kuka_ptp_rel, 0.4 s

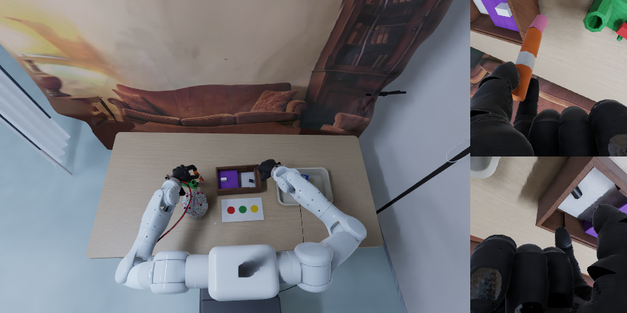R joints -51 -41 36 -101 -36 9 34, 497 -143 148, -15 50 -85, -99 -3 16, 40, tips 2 -125 192, 3 -172 195, -5 -135 119, 4 -134 105, 26 -135 103. L joints 86 -47 -78 -106 22 18 -23, 506 201 187, 19 -87 -45, 93 30 -20, 15, tips 21 138 189, 21 165 184, -2 143 106, 14 142 90, 39 133 86. Camera -103 27 1410, 50 -2 -87, -4 -100 0

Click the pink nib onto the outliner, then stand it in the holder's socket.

R: GRIP(42.6)
L: PTP_REL {A1 -1.92, A2 3.45, A3 2.21, A4 0.08, A5 6.11, A6 -0.16, A7 0.32}
L: GRIP(0.0)
